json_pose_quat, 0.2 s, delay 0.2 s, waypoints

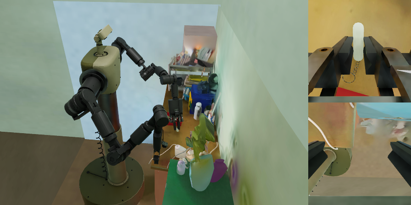R 394 -409 111, -2 2 -100, 0 -100 -2, 78. L 502 -82 62, 11 -40 -91, -97 -26 -1, 14. Camera 472 -1314 1110, -9 82 -56, 99 10 0
{"right": {"position": [0.394, -0.409, 0.111], "rotation": [0.010, -1.000, -0.001, 0.009], "gripper": 0.078}, "left": {"position": [0.502, -0.082, 0.062], "rotation": [0.128, 0.775, -0.595, 0.171], "gripper": 0.014}}

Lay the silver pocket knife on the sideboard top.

{"left": {"position": [0.502, -0.081, 0.036], "rotation": [0.125, 0.775, -0.596, 0.171], "gripper": 0.000}}
